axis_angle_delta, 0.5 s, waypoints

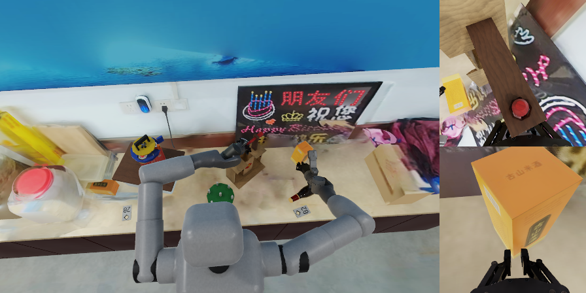R 551 -512 53, 81 -3 -58, -4 -100 0, 15. L 561 -169 275, 62 -39 -69, 74 57 35, 13. Camera -85 -13 1249, 55 -1 -83, -5 -100 -2

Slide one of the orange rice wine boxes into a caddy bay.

right position: 0.0 -0.2 0.1; gripper: 0.0
left position: 0.0 0.0 0.6; rotation: -0.30 -0.95 0.08 0.1; gripper: 0.0
